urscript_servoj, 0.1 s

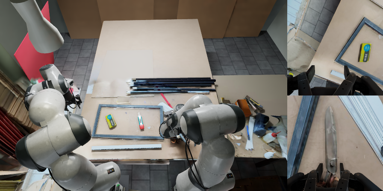R joints 9 15 -1 -157 3 172 -11, 377 -196 11, 0 1 -100, 28 -96 -1, 42. L joints 24 3 4 -121 0 114 1, 443 482 251, -16 -8 -98, 44 -90 0, 69. Camera -87 2 1205, 55 2 -83, 0 -100 -2
servoj([0.1645, 0.2604, -0.0154, -2.7458, 0.0439, 3.0025, -0.1961]) # right
rq_move(134) # right
servoj([0.4160, 0.0520, 0.0611, -2.1147, 0.0025, 1.9849, 0.0124]) # left
rq_move(57) # left

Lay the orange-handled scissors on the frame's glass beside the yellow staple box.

servoj([0.1645, 0.2563, -0.0154, -2.7466, 0.0430, 2.9991, -0.1956]) # right
rq_move(209) # right
rq_move(58) # left
